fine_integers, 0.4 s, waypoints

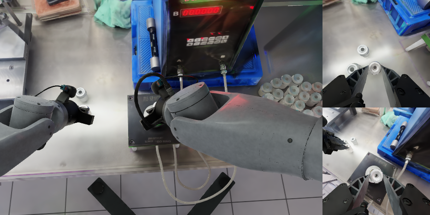R 440 1 175, 41 24 -88, 52 -85 1, 29. L 481 229 60, 43 -18 -88, -36 -93 1, 30. Camera 173 7 879, 35 -1 -94, -4 -100 0
44034,120,17457,-28197,-7982,-7196,2949,48135,22864,6035,29098,-5366,7160,2951

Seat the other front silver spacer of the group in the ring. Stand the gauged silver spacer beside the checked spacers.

44101,1009,16963,-28162,-8064,-7241,1573,48566,22876,5478,29181,-5256,7408,1644
